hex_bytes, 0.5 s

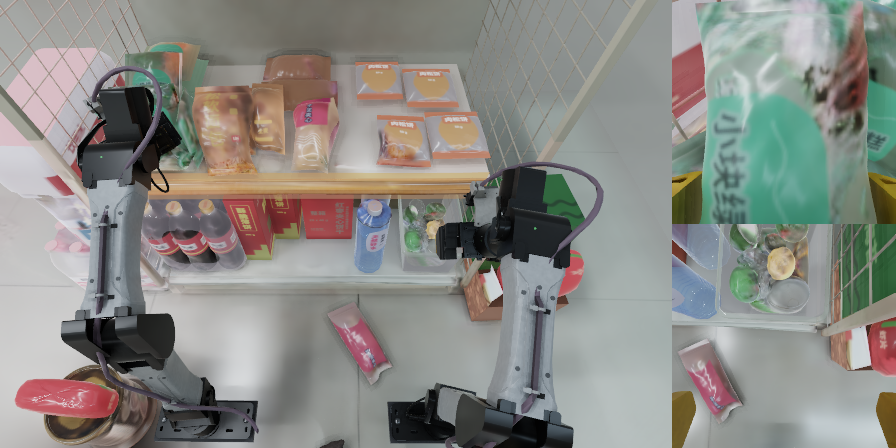R 256 625 370, -1 88 47, 100 0 2, 93. L -391 525 551, -45 52 73, 80 -12 58, 77. Camera 1048, -1 83 55, 100 1 0

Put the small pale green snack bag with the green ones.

8008008008008008000008097F77F07FD8077FD32D
